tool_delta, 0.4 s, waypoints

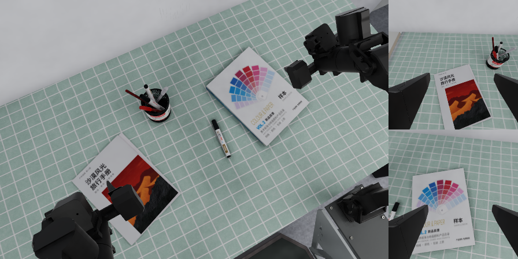R 286 685 390, -37 81 45, 81 4 59, 86. L -214 570 22, -37 65 66, 87 1 49, 86. Camera 908, -1 96 27, 100 1 0

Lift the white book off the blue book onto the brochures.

R445523622522476497500
